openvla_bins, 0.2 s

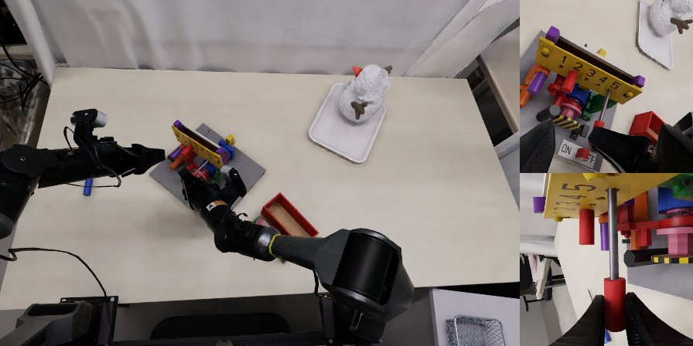R -165 21 764, -55 -44 71, 33 67 67, 13. L -230 -38 654, 55 -16 82, 83 8 -55, 70. Camera 859, 11 -41 -91

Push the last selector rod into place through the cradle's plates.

130 125 130 128 128 128 0 128 128 128 128 128 128 179
